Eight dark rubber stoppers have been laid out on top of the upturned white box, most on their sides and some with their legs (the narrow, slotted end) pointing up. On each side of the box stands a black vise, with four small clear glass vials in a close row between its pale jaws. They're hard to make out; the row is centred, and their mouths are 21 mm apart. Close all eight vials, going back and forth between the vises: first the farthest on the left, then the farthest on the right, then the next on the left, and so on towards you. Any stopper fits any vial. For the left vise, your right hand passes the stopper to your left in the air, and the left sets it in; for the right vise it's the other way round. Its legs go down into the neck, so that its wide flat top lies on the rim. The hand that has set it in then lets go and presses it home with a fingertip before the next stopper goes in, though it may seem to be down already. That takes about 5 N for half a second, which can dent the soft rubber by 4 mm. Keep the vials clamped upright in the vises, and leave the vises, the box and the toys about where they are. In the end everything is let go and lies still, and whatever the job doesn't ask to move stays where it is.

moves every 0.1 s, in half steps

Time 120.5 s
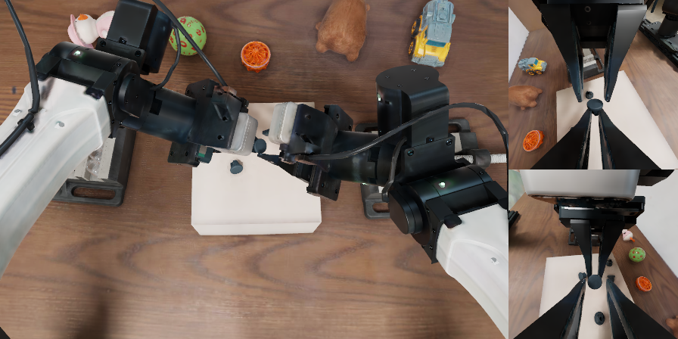C575 R500631294416547527522486596027 L499636294581558489476517404011

R492512502
R498510500
R500506500
R502506498
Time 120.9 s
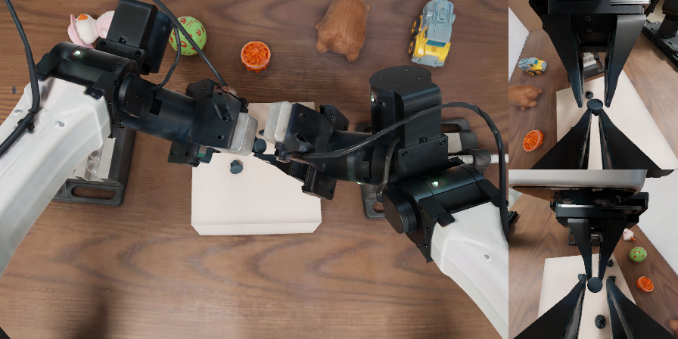C575 R499632295416548527523486596027 L499636294581558490476517404011

R502504498
R502506498
R502504498
R502504498
R502504498
R502504498
R502504498
R502504498
R500504498
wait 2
R500500500498500500495
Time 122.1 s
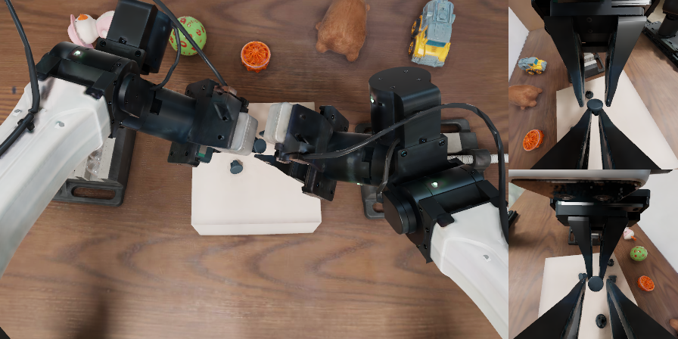C575 R499632295417548527523487596026 L499636294581558490476516404011

R500500500498500500495
R500500500500500500494
R500500500500500500494
R500500500500500500494
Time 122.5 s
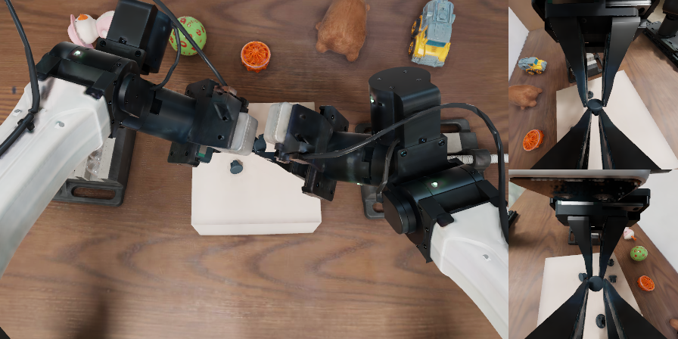C575 R499632295417548527523487596018 L499636294581558490476516404011

R500500500500500500494
R500500500500500500494
R500500500500500500495
R500500500500500500495
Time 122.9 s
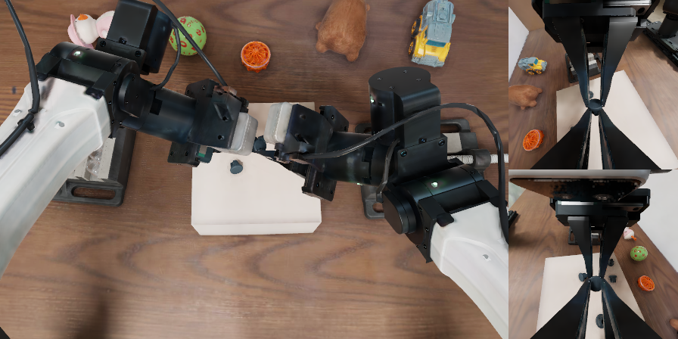C575 R499632295417548527523487596015 L499636294581558490476517404011

R500500500500500500495
R500500500500500500507
hold
hold
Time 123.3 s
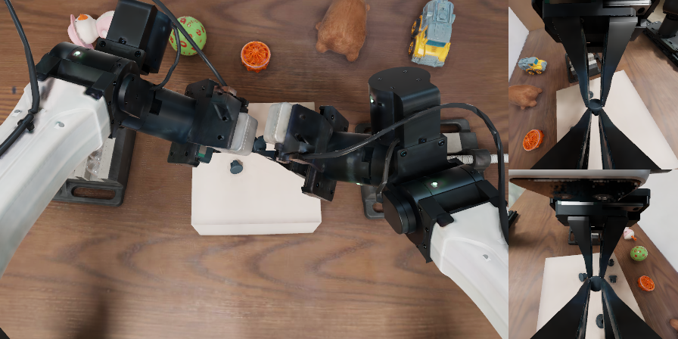C575 R499632294417548527523487596015 L499636294581558490476517404011

hold
L500500500500500500514
L500500500500500500511
L500498500500500500505
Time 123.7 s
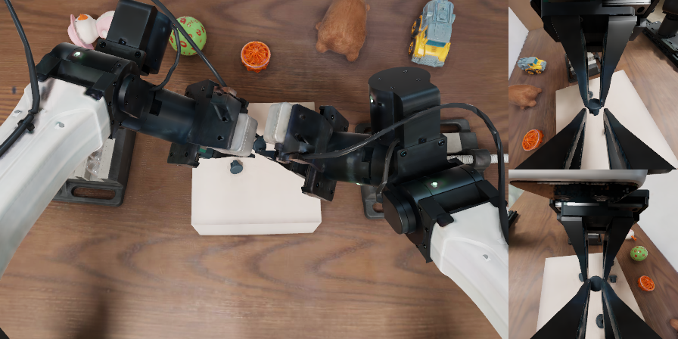C575 R499632294417548527523487596015 L499637294581558490476516404022

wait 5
R502498498 L496498502
R506496498 L492500504
R520492497494508498500 L472500505500494500500
R534488498490514496500 L454498506500490500500
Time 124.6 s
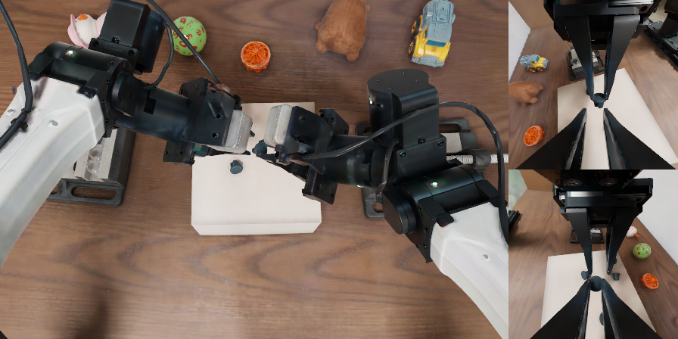C575 R500634293418551525524491597015 L496636295581558492479516404022

R562488509480536491500 L424494499498474502500
R583484520475554485500 L406492490496460502500
R609492531463578478500 L385486485490442504505
R624498540457596474500 L371482482486428501505
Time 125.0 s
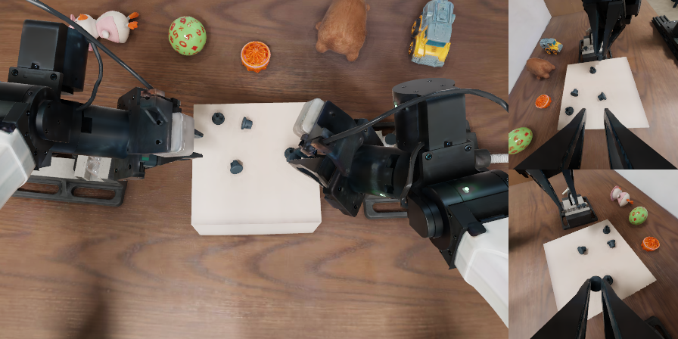C575 R513639292432567531549510587015 L478634293580559511503515401025

R636496552459610470500 L361484482480418499500
R644490558463616468500 L359488482478416497500
R644492558471616467500 L373492484478422495500
R642500556477614467500 L388496487480430493500
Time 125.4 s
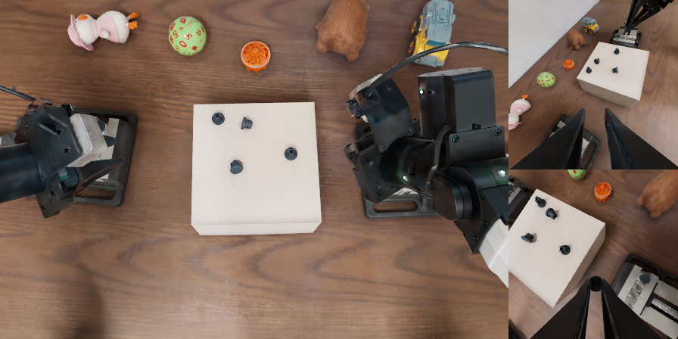C575 R533643297467586539588514545015 L455629289569559542546509412026

R624526546483596471500 L420502492482450493500
R608540539489578473500 L444506496486464493500
R581542530497552482500 L472510499490480496500
R557540525505532488500 L488512497492490498500
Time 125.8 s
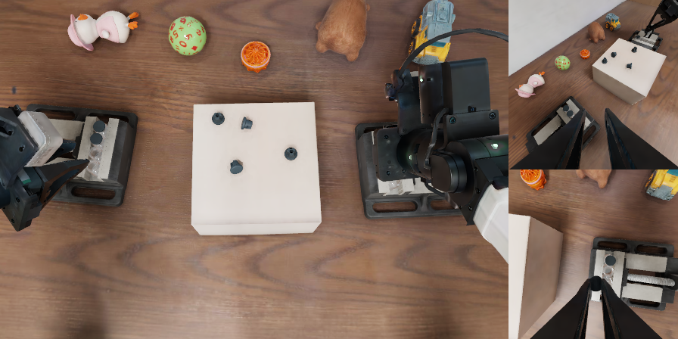C575 R547651302491591540599505510015 L446628289561560552562504422026

R537530514504518492500 L496510500494496498500
R524526501500510494500 L498512500
R516514503500506496500 L498512500
R514508503502506498500 L498512500
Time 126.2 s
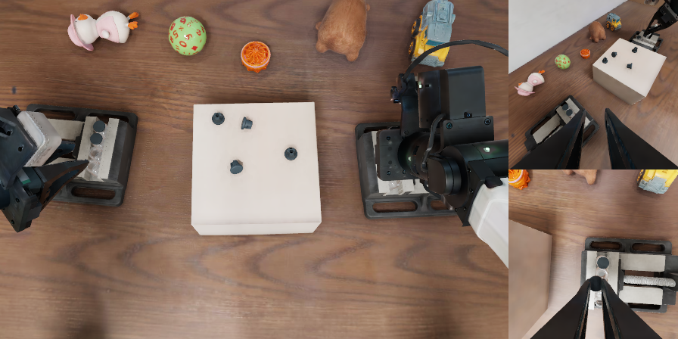C575 R549655302494592540600503506015 L446628288561560552563502423026

R512504505 L498508502
R512502505 L498508502
R512500505 L500508502
R512500505 L500506502
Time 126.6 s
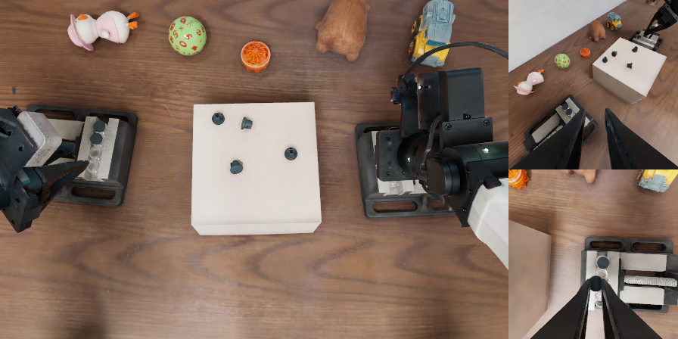C575 R550655302495592540600504505015 L446629288561560552564502423026

R512500505 L500504502
R510500502
R508500502
R504500500
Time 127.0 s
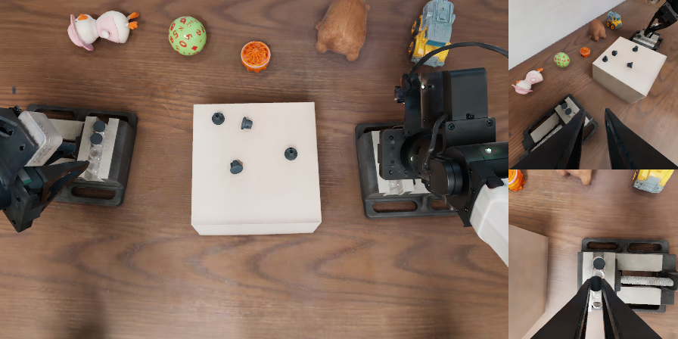C575 R551655303496591541600503504015 L446629288561560551564501423026

hold
hold
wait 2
R500502502
R502506500
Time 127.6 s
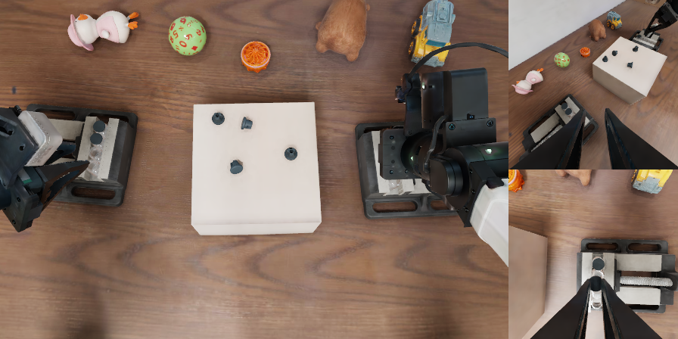C575 R551655303496591541600503504015 L446629289561560551564501423026

R502514500
R504518498
R504518498
R502512498
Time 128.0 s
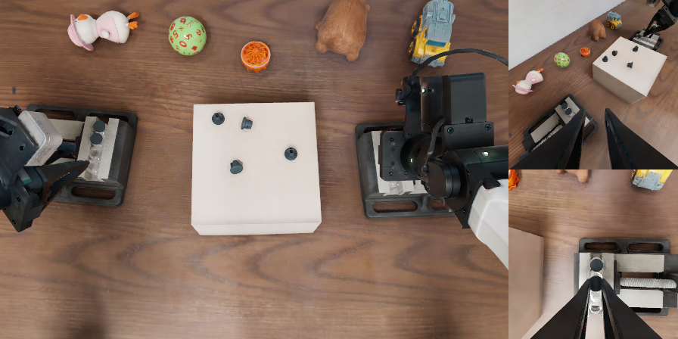C575 R552658303496591541600503503015 L446629289561560551564501423026

R500506498
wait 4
R500502500
R498504500
R498506500
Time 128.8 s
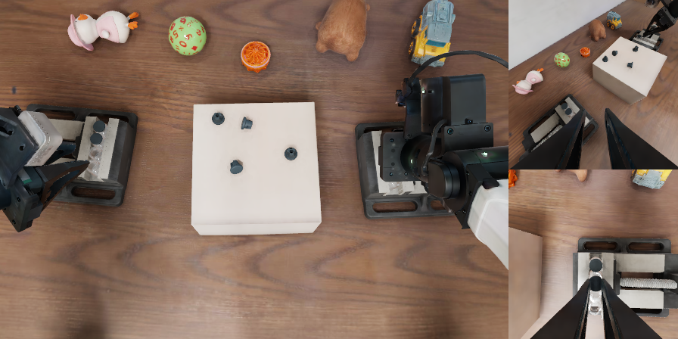C575 R552658303497591541600502503015 L446629289561560551564501423026

R498508500
R498508500
R498508500
R498508500
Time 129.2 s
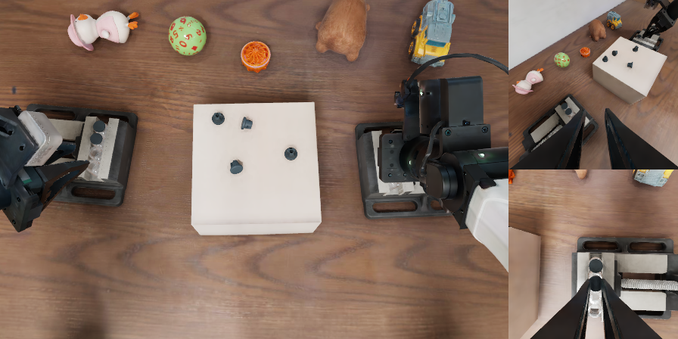C575 R552660303497591541600502503015 L446629289561560551564501423026

R498506500
hold
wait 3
R498502500
R498504500
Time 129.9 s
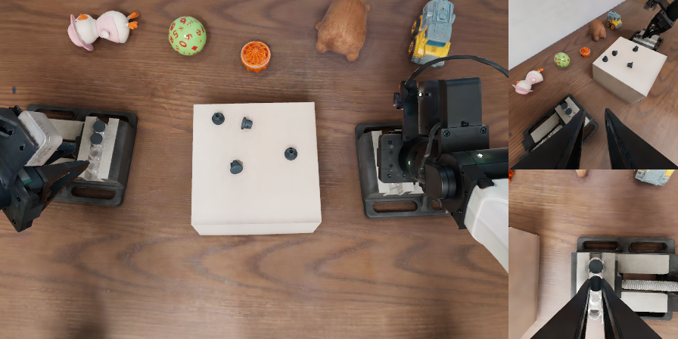C575 R552660303497591541600502503015 L446629289561560551564501423026

R500506500
R500508498
R500506498498502500514
R500504500498502500514
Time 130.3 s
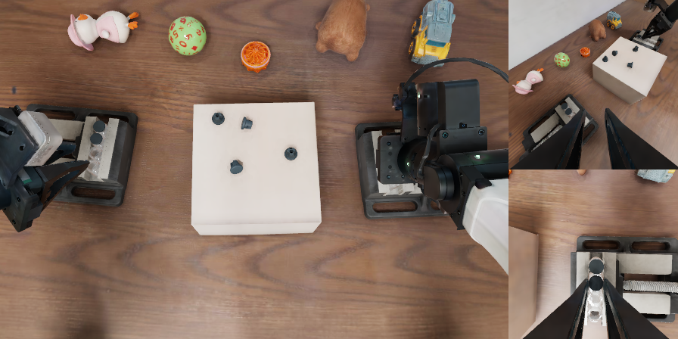C575 R552661303496591541600502504024 L446629289561560551564501423026

R500500500500502500507
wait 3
R498496502
R498494502
R500488500496500500500
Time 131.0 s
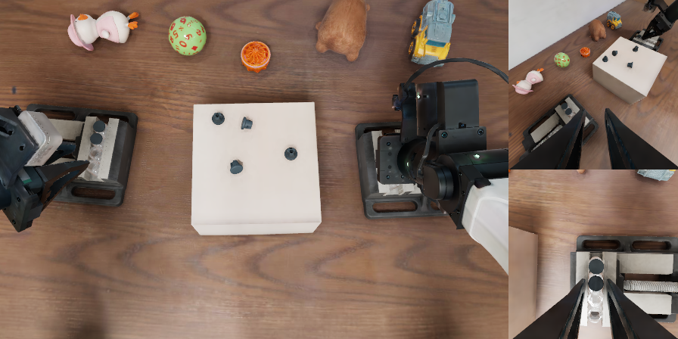C575 R552662302496592540600503503028 L446629289561560551564501423026

R500482500492500500500
R498476506480498499500
R497470520470498499500
R497476524460498498500
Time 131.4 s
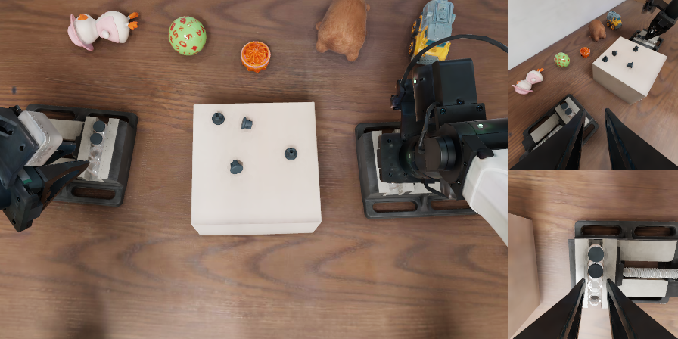C575 R552661299498598520600501503028 L446629289561560551564501423026

R497482524456498498500
R497486526468498499500
R499488526480496499500
R499488520492496502500
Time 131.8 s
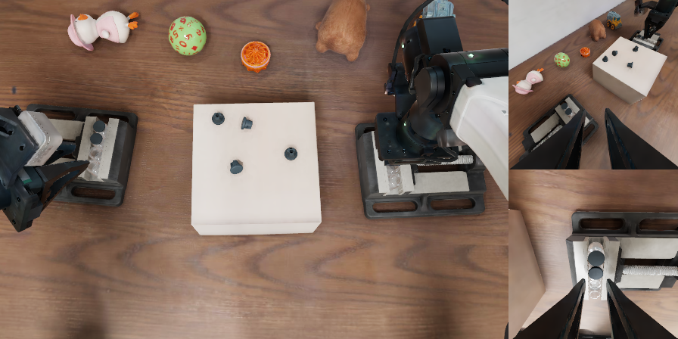C575 R552661300500600499600500503028 L446629289561560551564501423026

R499488518
R499488514
R497490512
R497490512
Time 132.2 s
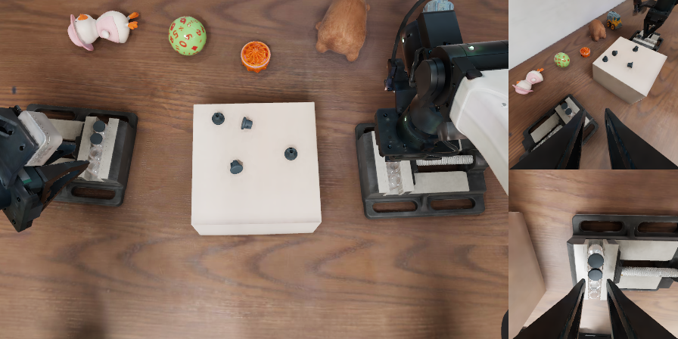C575 R552660301500600499600500503028 L446629289561560551564501423026

R498492508
R498496504
hold
hold
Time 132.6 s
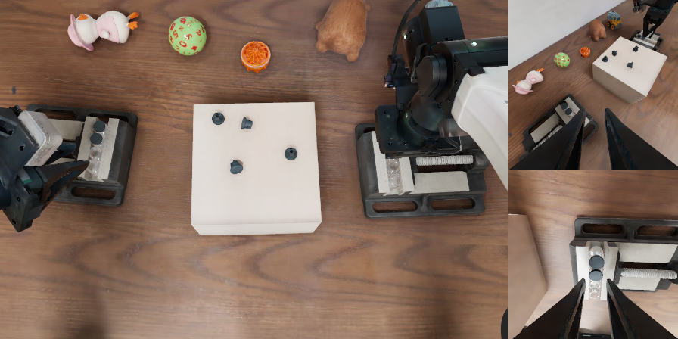C575 R552659302499600500600501504028 L446629289561560551564501423026

hold
hold
R500500500500502500473
R498500498500502500473
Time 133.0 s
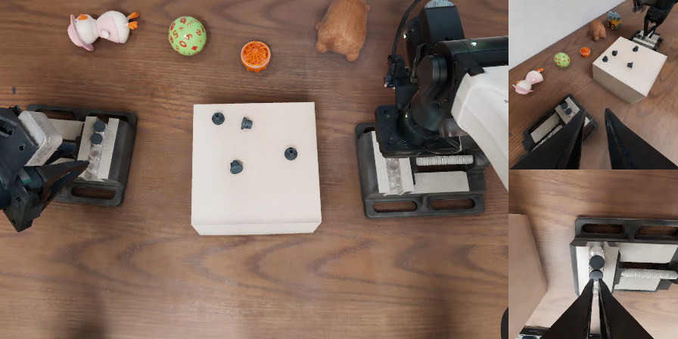C575 R552659302499600500600501504004 L446629289561560551564501423026

R498504498500502500493
R496508496
R496516494
R496520490
R499526486
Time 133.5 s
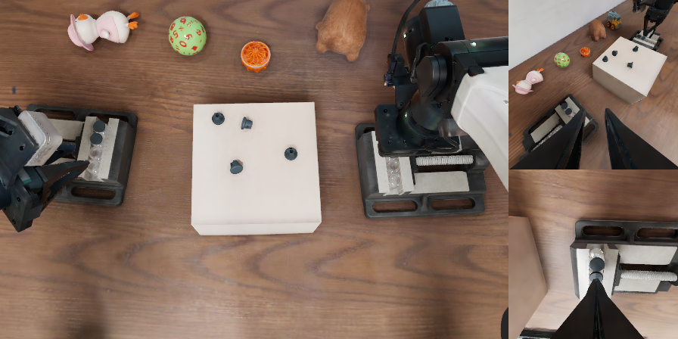C575 R552660303499600501600501504000 L446629289561560551564501423026

R499530478
R499530476
R499526478
R499524480
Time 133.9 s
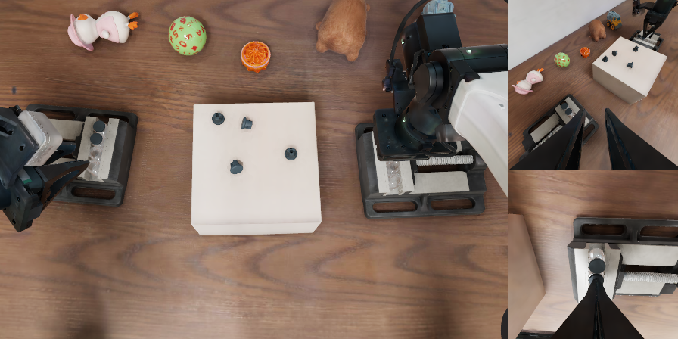C575 R552662302499600500600501504000 L446629289561560551564501423026

R499526476
R499526476
R499526476
R499526478494500498500
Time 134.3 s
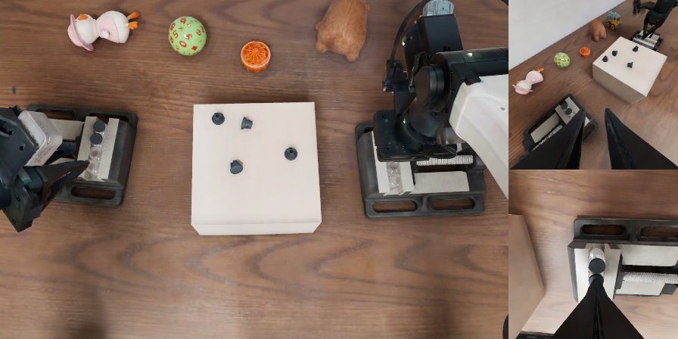C575 R552662302499600502600501504000 L446629289561560551564501423026

R499526476494500498500
R499526476494500498500
R499526476494502498500
R499526476492502498500
R499526476492502498500
R499526478492500498500
R499526478492500498500
R499526478494500498500
R499526478494502498500
R499526476492502498500
R499516482492500498500
R499508488492500498500
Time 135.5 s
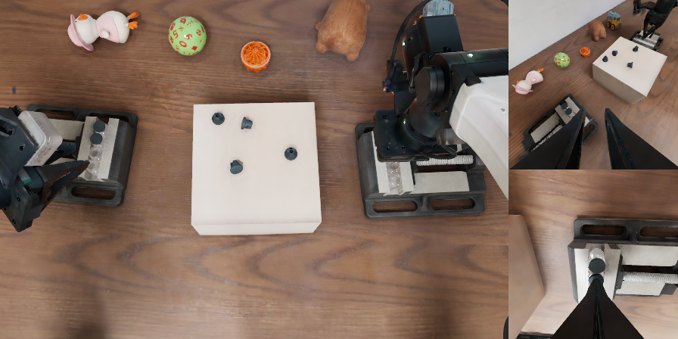C575 R552662302499600502600501504000 L446629289561560551564501423026

R496478492494500500500
R496448498
R478418509504488502500
R459400518510474506500
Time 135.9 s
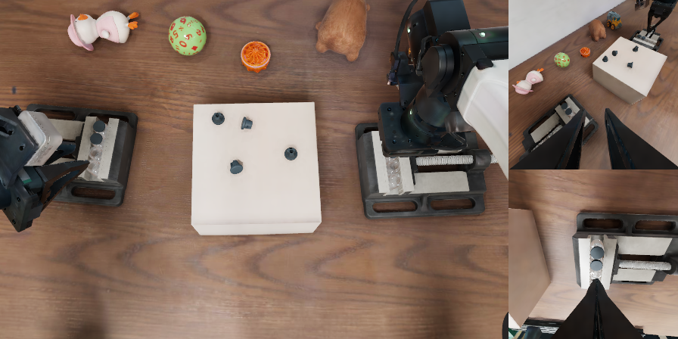C575 R551654301499600497600501506000 L446629289561560551564501423026

R425410521515448513521
R391422523519424517521
R359450518521400521514
R345470517523384523500
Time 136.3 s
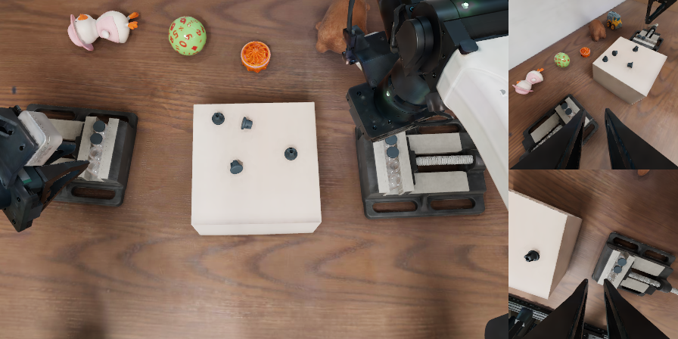C575 R535642305491599504590507542021 L446629289561560551564501423026

R339490515523376523500
R337498519527372525500
R351502513527382523500
R365500510525392521500
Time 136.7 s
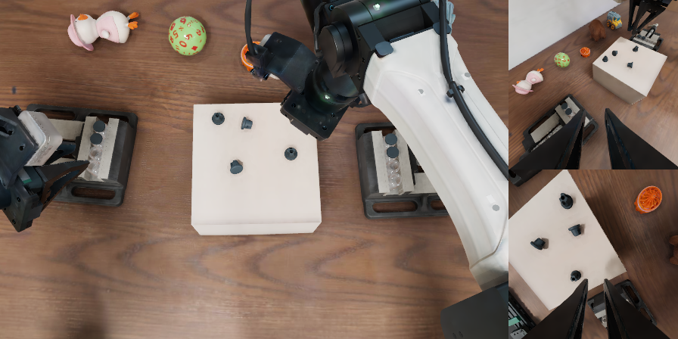C575 R510642308476597506549507587021 L446629289561560551564501423026

R398506503521418517500
R422514503517440513500
R452514496510464508500
R468514493504478504500
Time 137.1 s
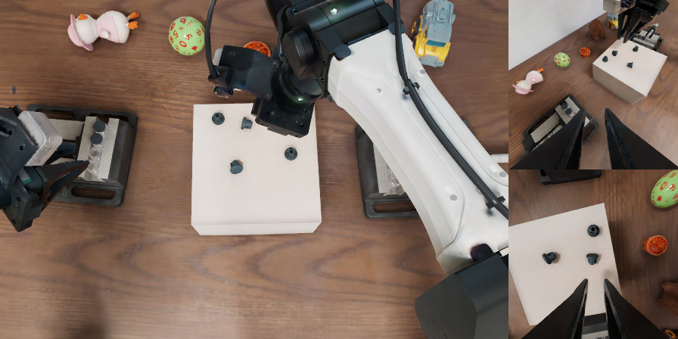C575 R500643309469595505522502597021 L446629289561560551564501423026

R478510493502488504500
R480506495502492504500
R482506493500494502500
R484506491500494502500
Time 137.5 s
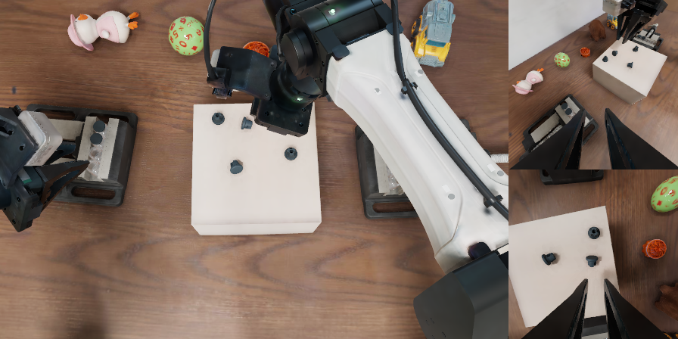C575 R500644309468595505520501598021 L446629289561560551564501423026

R484506491
R484506491
R486508491
R494508492
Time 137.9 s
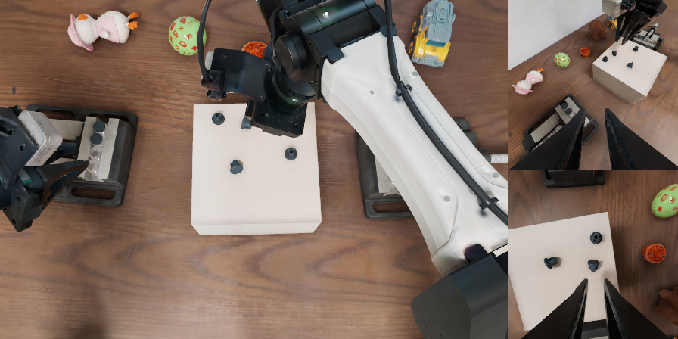C575 R498643309467594505518501598021 L446629289561560551564501423026

R498508494
R502508494
R502504496
hold
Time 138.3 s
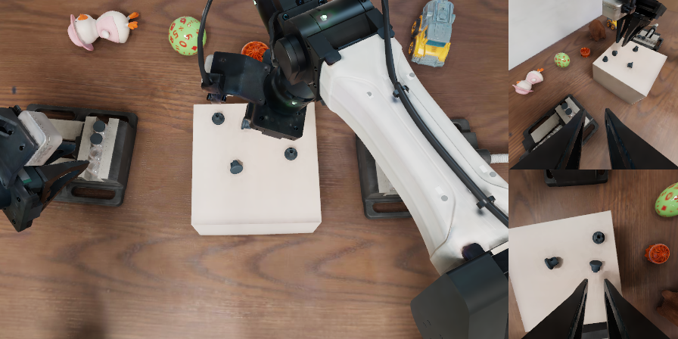C575 R498644308467594504518502598021 L446629289561560551564501423026

hold
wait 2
R498502502
R498506502
R496516502500496500500
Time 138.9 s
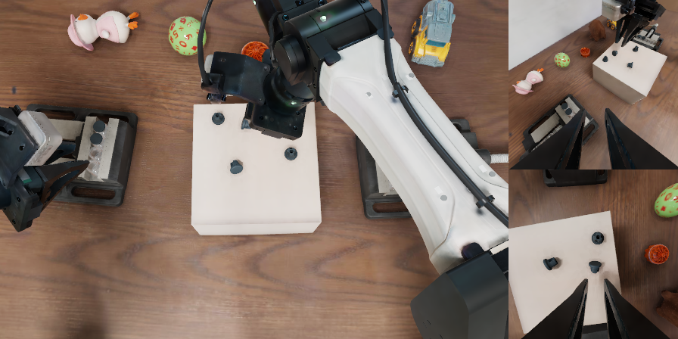C575 R498645309467594505517501598021 L446629289561560551564501423026

R494524500
R492532500
R492538498498496500500
R494532496
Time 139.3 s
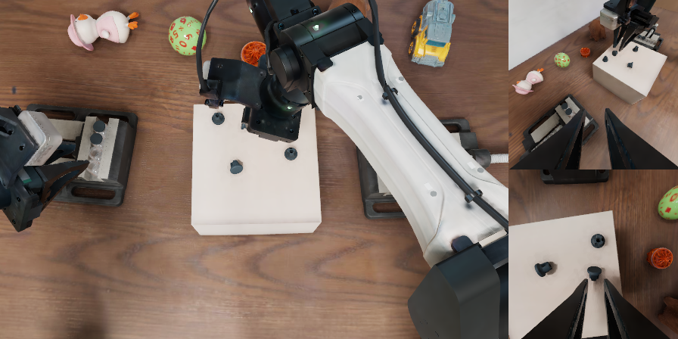C575 R496649309466594505516501599021 L446629289561560551564501423026

R496524496
R498514498
R498508498
R500506500
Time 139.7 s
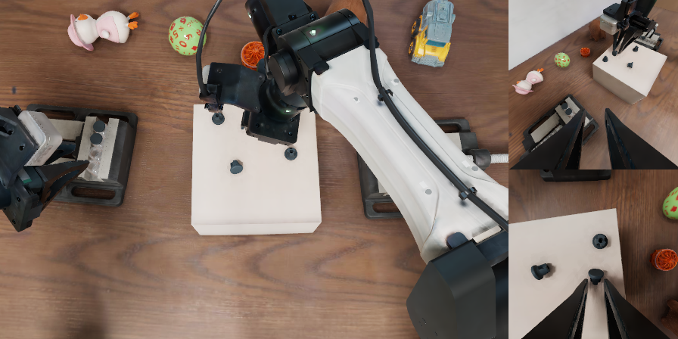C575 R496650309466594504515501599021 L446629289561560551564501423026

R500506500
R500506500
R500506500
hold
hold
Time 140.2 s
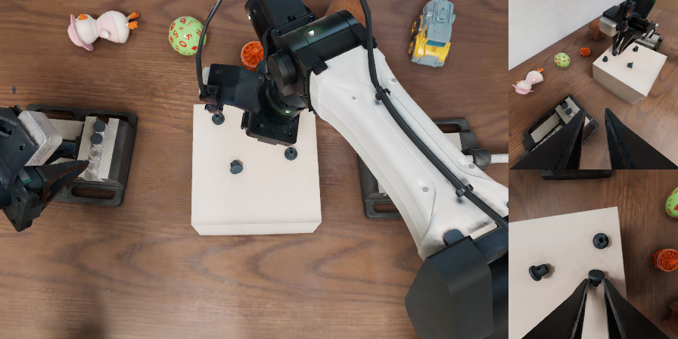C575 R496651309466594504515501599021 L446629289561560551564501423026

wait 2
R500500500500500500495
R500498500500500500495
R500498500500500500494
R500498500500500500494
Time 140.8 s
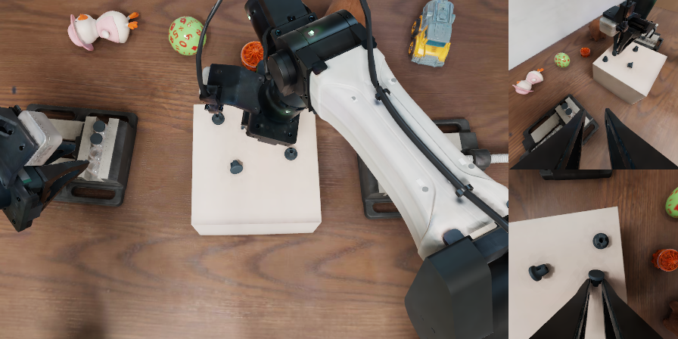C575 R496651309466594504515502599014 L446629289561560551564501423026

R500498500500500500494
R500498500500500500495
R500498500500500500495
R500500500500500500495
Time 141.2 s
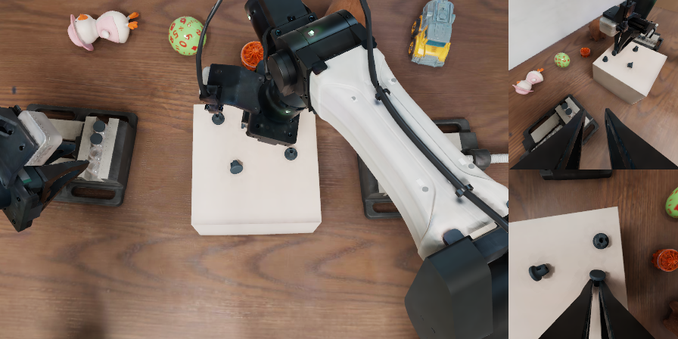C575 R496651309466594504515502599009 L446629289561560551564501423026

R500498500500500500495
R500498500500500500495
R500498500500500500507
hold
hold
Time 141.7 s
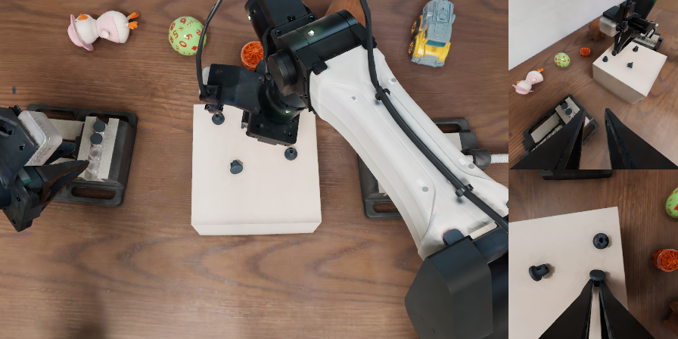C575 R496651309466594504515502599009 L446629289561560551564501423026

hold
R498490502 L508500500502502500500
R498484502 L518500501502506500500
R498464504 L548502502506514500500
R496446506 L576502501510522498500
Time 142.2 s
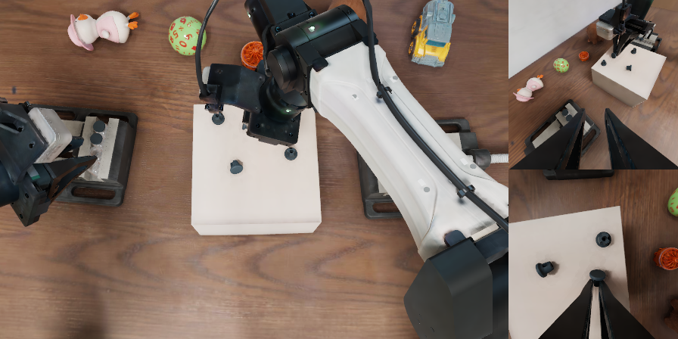C575 R497649308467595502515503599009 L450628291563558551559506419026

R496442502503490512500 L610508497510532496500
R496448496505482522500 L631518490508538492500
R501454474506464544500 L641524484506542490500
R508450460509452564500 L639532484503540488500
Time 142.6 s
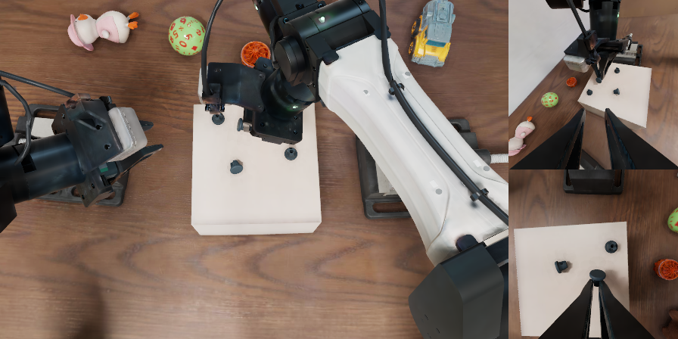C575 R496646305457590495503507600009 L473625293576549543538520410026

R514442449519448579500 L621540485494534490500
R506430444528446587500 L605544485490528492500
R498430448531456577500 L575542487490518494500
R494436458529464565500 L552536490490510496500
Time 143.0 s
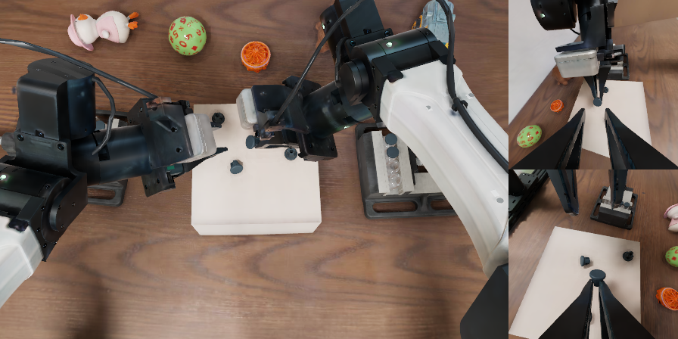C575 R498642297429569488480496598009 L490628294584545531523521405026

R493446474522478543500 L527530489490504498500
R497454484517488527500 L513530489488500499500
R502462494513496515500 L502526490490500500500
R506466496510500510500 L500526490490500502500
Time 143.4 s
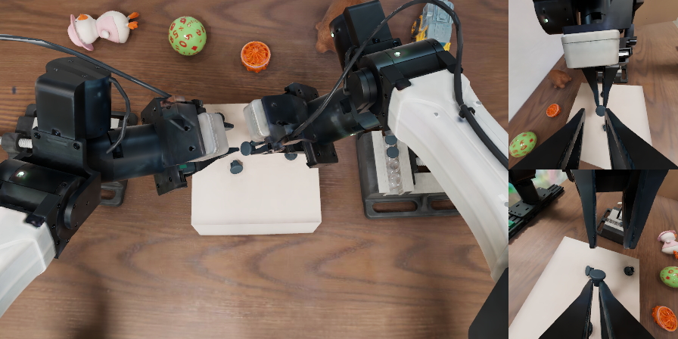C575 R496639295421560485474489596009 L493629294585544529522520405026

R508470498508502506500 L500524490492500502500
R508474498508502506500 L499522488492500502500
R508478500506502504500 L499520488492500502500
R504488500 L499520488492500502500
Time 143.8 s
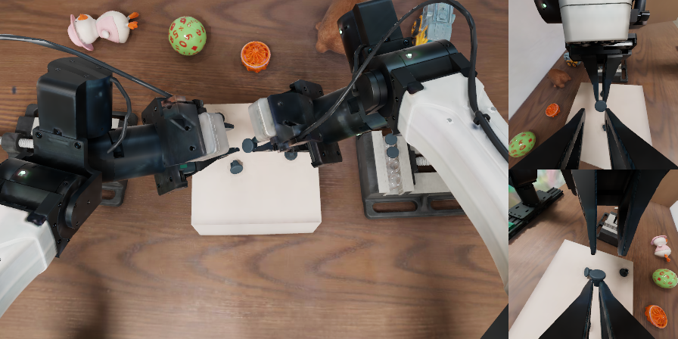C575 R497635295420558488475485595009 L493629294585545529522519404026

L498520490494500502500
L498520490494500502500
L498516492
L500508496
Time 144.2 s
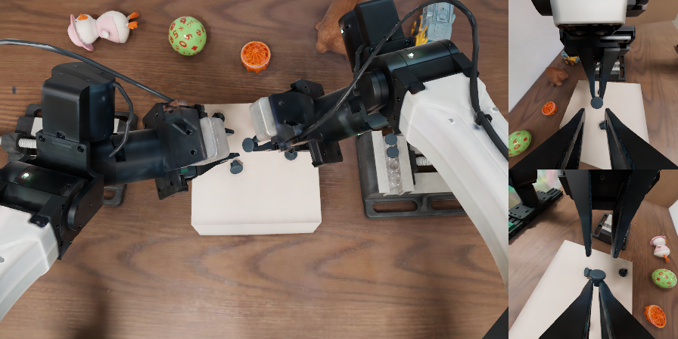C575 R497635295419558488475484595009 L493631293585546528522517404026

L500504498
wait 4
L500504500
L502504500
L510508502
L514508507
